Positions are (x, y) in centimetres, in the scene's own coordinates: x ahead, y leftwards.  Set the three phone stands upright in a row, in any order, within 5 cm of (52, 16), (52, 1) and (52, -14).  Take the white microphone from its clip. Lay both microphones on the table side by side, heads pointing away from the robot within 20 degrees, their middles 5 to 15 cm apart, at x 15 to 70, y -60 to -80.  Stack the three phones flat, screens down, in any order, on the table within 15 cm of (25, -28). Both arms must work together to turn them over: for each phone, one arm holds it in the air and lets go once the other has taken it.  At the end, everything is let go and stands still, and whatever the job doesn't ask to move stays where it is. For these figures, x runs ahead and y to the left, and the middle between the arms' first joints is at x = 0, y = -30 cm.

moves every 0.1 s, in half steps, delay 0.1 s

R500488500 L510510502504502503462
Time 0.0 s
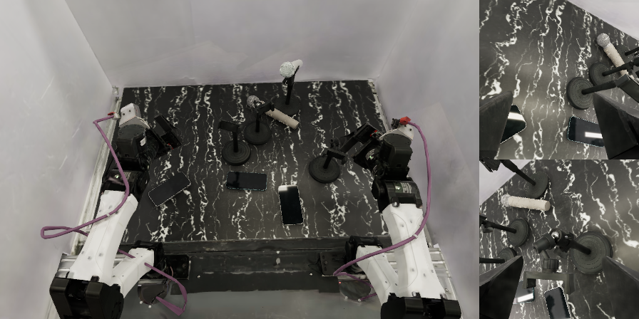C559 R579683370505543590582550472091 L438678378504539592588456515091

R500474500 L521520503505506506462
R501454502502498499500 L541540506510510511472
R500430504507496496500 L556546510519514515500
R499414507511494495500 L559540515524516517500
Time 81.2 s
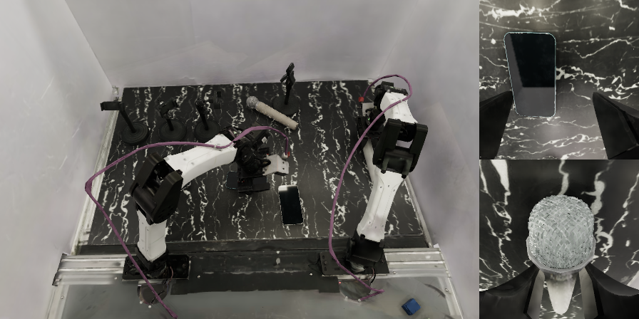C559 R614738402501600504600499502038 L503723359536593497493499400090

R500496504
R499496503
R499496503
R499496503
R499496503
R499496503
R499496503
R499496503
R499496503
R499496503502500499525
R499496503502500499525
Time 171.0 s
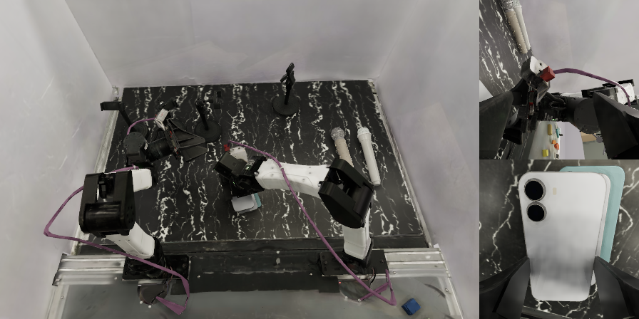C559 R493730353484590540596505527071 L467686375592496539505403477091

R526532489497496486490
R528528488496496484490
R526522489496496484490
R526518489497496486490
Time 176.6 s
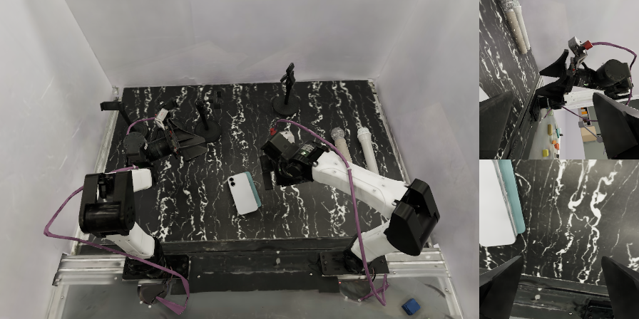C559 R528708352494591542598498518090 L467685375592496539505403477091

hold
hold
hold
hold
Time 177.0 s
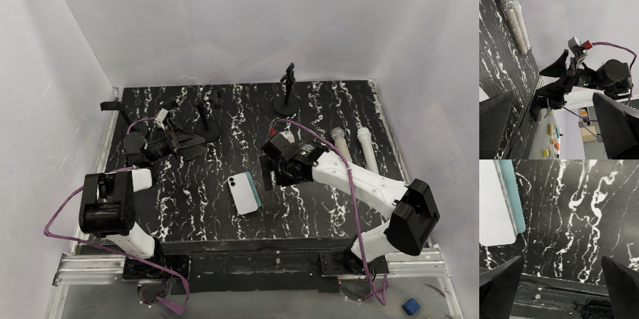C559 R528708352494591542598498518090 L467685375592496539505403477091

hold
hold
hold
hold
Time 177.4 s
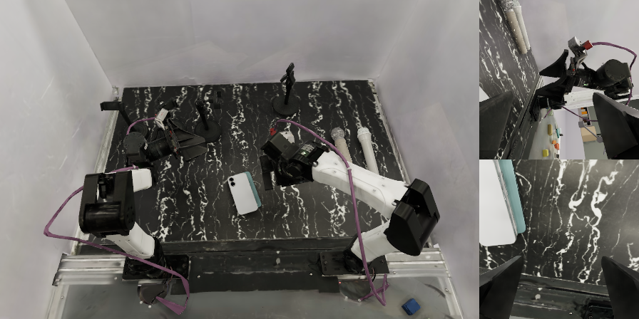C559 R528708352494591542598498518090 L467685375592496539505403477091

hold
hold
hold
hold
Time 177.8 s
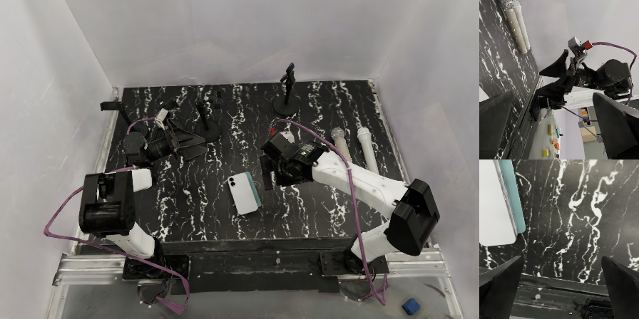C559 R528708352494591542598498518090 L467685375592496539505403477091

done
